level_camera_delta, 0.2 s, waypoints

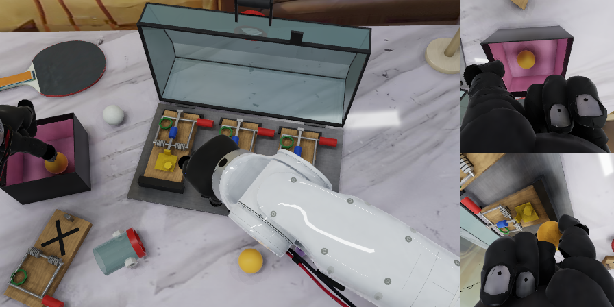R -49 636 291, 0 100 0, 27 0 -96, 35, tips -60 -106 192, -48 -152 203, -50 -116 104, -25 -109 113, -14 -107 107. L -349 595 339, 30 95 6, -68 17 71, 56, tips -35 103 213, -19 165 217, -23 116 122, -2 109 119, 11 106 111. Camera 698, -3 88 48, 100 4 0

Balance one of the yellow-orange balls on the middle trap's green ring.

R506492530501505500492t500500500i500500500m500500500r500500500 L500500500500500500499t500500500i500500500l500500500
